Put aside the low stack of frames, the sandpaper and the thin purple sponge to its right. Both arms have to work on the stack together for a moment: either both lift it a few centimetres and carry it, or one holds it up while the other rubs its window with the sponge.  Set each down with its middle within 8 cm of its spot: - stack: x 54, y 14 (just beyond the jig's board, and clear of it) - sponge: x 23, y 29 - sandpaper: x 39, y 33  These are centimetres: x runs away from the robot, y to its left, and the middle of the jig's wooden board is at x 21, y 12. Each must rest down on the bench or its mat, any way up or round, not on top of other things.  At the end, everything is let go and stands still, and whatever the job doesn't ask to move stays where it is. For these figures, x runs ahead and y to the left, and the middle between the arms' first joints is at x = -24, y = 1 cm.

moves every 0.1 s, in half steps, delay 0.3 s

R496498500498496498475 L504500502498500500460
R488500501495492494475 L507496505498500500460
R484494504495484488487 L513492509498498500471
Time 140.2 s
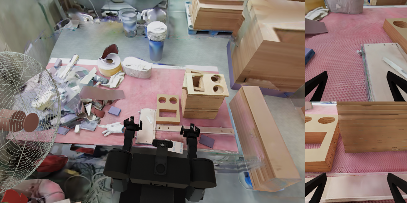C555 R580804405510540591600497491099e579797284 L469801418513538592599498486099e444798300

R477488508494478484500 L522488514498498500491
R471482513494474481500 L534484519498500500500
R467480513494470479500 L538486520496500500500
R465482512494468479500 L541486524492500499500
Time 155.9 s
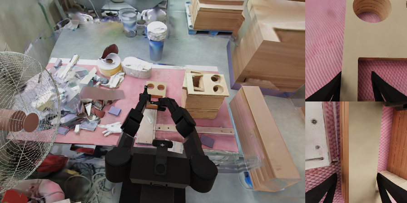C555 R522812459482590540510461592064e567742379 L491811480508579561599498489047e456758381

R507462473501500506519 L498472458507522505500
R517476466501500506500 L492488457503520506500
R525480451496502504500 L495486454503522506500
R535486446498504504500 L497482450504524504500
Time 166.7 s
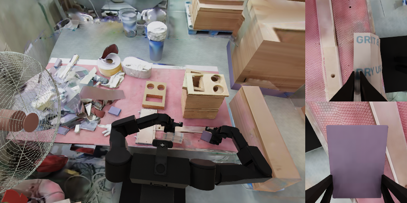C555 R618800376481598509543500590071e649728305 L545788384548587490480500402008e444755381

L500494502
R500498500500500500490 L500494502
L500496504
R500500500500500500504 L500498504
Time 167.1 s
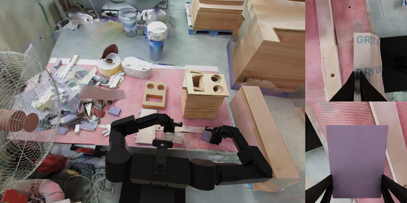C555 R618799376481598510542499591071e649727305 L544788384548587490480499402008e444755381

hold
R500500500500500500490
hold
R500500500500500500504
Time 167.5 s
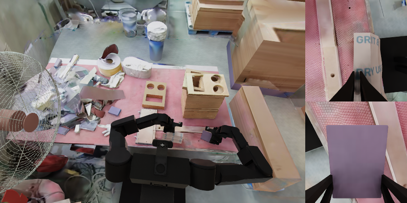C555 R618799376481598510543499590071e649727305 L544787384549587490480499402008e444755381

hold
R498500500500500500490
R494498501498502504490 L491500507500494500492
R488496503497502506504 L481500512500490500492
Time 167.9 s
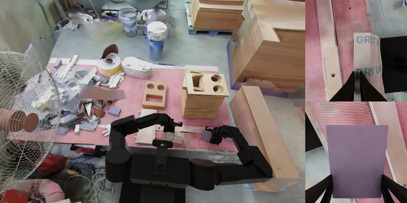C555 R618799376481598510543499590071e649727305 L545787384549587490480500402008e443755381

R482496506495506509500 L460502520500482502492
R473496509493510515490 L450502523500476500492e447490489
R465498510490510517490 L440504524500474500492e438490484
R461498512488512519504 L432508525500472504492
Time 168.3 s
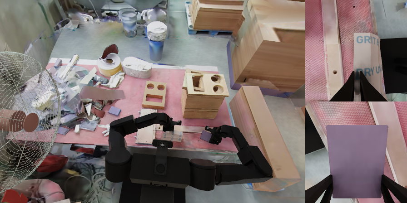C555 R615798376477597508545503589071e649727306 L541786388549587494489500401008e439754380

R475502513493510515500 L455506513500480500492
R477502510491510515490 L457506510502482500492
R469498511488514519490 L448506519500474500492e454496479
R471502515493510513504 L452504519500478500492e458490484
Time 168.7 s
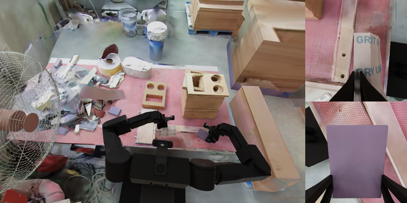C555 R608796377465594504549514586071e648728308 L529786395550587504509500400008e429752377

R471502511493508515500 L446506520500478502492
R465496510490512519500 L450504521500474500492
R473500511491510513490 L455506515500480500492
R471500511491508515490 L449508517500478502492
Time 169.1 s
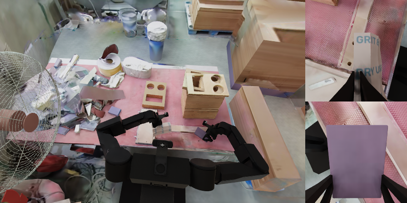C555 R602794378454589501553526581071e648730310 L520786401548587513527500404008e420752374

R463496512490512521504 L448506523500474500492
R471500513491510515500 L456506519500480500492
R473502509491508515500 L450508521500478502492
R465498512490512519490 L446506524500472500492
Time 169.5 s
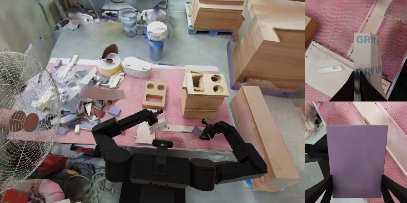C555 R595792380442582500554539575071e647732312 L509786406545586522544499410008e414751370

R471502511491510515490 L451506517500478500492
R469502507491508515504 L450508519500478502492e474492483
R460500506488512519500 L448506525500472500492e476492484
R466502505489508515500 L454506519500480502492
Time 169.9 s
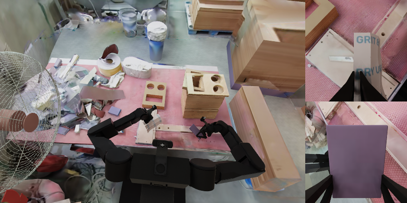C555 R589790382434575499554548569071e646734313 L499786412540587529559499420008e408750366

R462504502490506517490 L452506521500478502492
R456502502488510521490 L446510526498472500492
R462506500489508515504 L452512521498478502492
R458504500490506517500 L447514528498476502492
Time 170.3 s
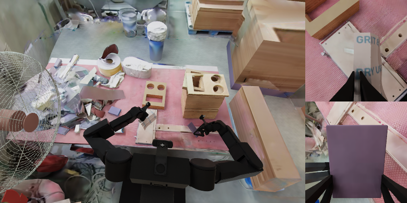C555 R584787384425566501553559561071e645736315 L489785418535586537573500431008e404749363

R450498505490508521490 L443516536498470502492
R458506502492506517490 L449516531498474502492
R456504502490506517504 L454520537498476502492
R455502509488510519500 L453524547498470502492
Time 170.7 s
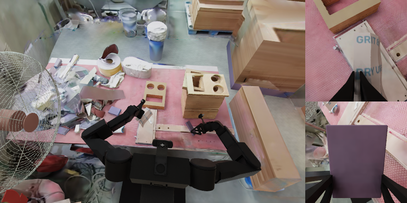C555 R577786387418557503549569553071e644739316 L480785424528586542584499446008e402748362

R454502507492506519490 L460526544498474502492
R456504504492504517490 L481528548498480500492
R459502510490508517504 L496530559498478500492
R455502511490510517500 L499532568498476500492
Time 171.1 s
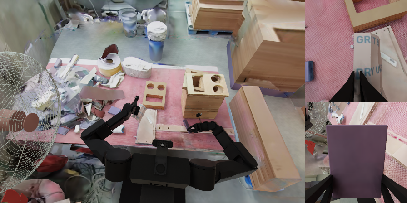C555 R570785389412547505543577546071e641743318 L469787433519587546593500462008e403749362

R453504511490508519490 L507530572500482500492
R453502511490506519490e474548505 L509534571500484500492
R453504515490508519504e470552503 L515540569498484500492
R471504511495506513500 L514528543498490502492
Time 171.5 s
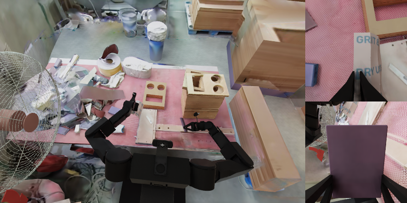C555 R563784392407536508537585538071e639748320 L467792445512587549597499476008e409751366

R468504517493508515490 L504530540498490502492
R455502529490514521490 L491538551498488502492
R458506520490510517504 L496536539496492500492
R456512521488510517500e458558500 L482532518
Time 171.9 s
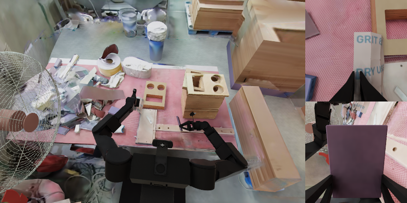C555 R556783394404528511529590533071e634754322 L467796456508586550599499485008e416751372

R453508535486516522490e446568502 L457532510498498500492
R456506525492510519490 L460530504496494500492e497512490
R458510524492508517504 L446532502496494502492e488512485
R462514538486516520500 L444538500
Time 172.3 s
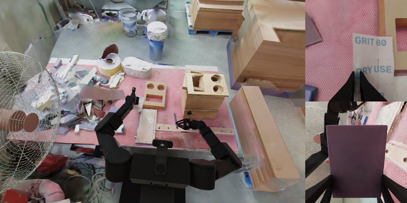C555 R546782401403515518519595524071e629761324 L464801462507586551599499487008e419751373

R461514530487512515490e444556500 L449542493494498503492
R452510527490508517490e431562497 L449548493494496503492
R454510539488516523504 L461552496
R461514532490512517500 L473550491494498501492
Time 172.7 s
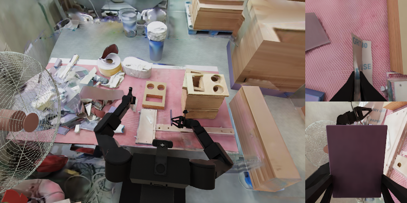C555 R537782405402505521509598518071e619770326 L455804464506586551599500488008e418752372

R462516526487510515490 L473556489492496503492
R469516531487512515490e433544495 L479552492
R463514528488510517504e421550494 L483556490
R472512517491508513500 L495546486
